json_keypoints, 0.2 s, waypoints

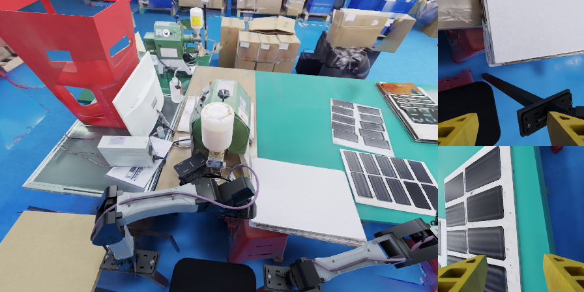R 240 -894 121, 51 -52 -69, -76 11 -64, 44. L 162 -100 204, 21 -50 -84, -12 -87 48, 53. Camera -127 -16 888, 65 4 -76, 10 -99 3
{"right": {"points": [179.5, -831.8, 204.1, 264.6, -897.1, 141.6, 216.3, -890.3, 101.0]}, "left": {"points": [136.0, -40.5, 304.7, 157.2, -131.9, 221.4, 166.2, -68.3, 186.1]}}

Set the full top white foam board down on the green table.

{"right": {"points": [182.5, -834.1, 199.7, 267.6, -899.2, 136.9, 218.7, -892.5, 96.3]}, "left": {"points": [136.0, -40.4, 304.7, 157.1, -131.8, 221.4, 166.1, -67.9, 186.0]}}
